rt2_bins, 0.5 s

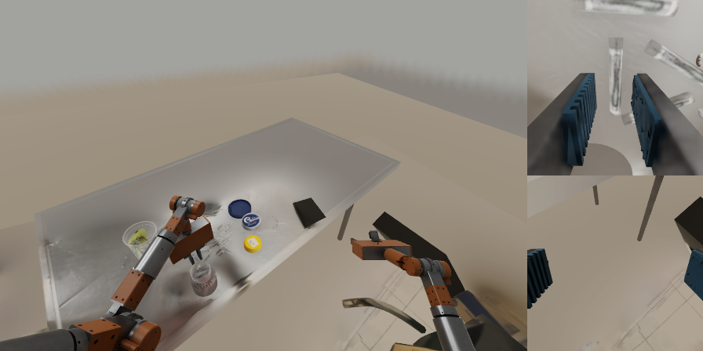R 605 -396 41, 76 -2 -65, -1 -100 2, 88. L 547 254 23, 1 -1 -100, 67 -75 1, 23. Base. Camera 58 2 787, 79 0 -61, 0 -100 0

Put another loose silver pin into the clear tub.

0 128 128 128 128 128 128 0 128 129 119 129 129 128 255 128 128 128
